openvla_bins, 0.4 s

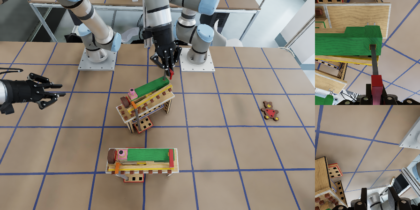R -396 -59 600, 43 -12 90, -44 -89 9, 34. L 50 -132 594, 22 81 55, 84 -44 31, 13. Camera 809, 4 -50 -87

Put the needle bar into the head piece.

128 128 128 128 128 128 98 127 133 137 128 128 128 0
